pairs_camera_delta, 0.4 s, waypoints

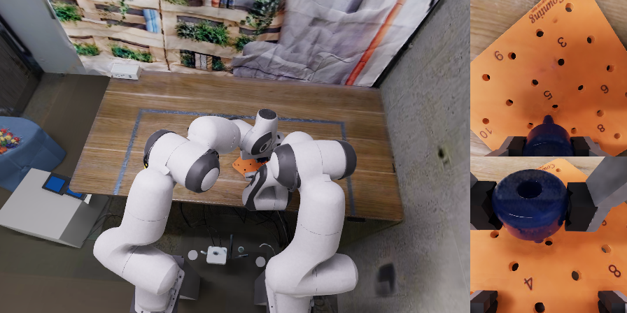R 138 77 1320, -9 4 100, 98 -15 9, 78. L 123 13 1299, 1 61 79, 99 -14 9, 33. Camera 1222, 2 -47 -88

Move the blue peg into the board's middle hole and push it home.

R: position x=+1 y=+4 z=+3 rotation rx=-0.7 ry=-0.1 rz=+0.1 | L: position x=+7 y=+1 z=+12 rotation rx=+0.1 ry=-0.4 rz=-1.2 grip=-5
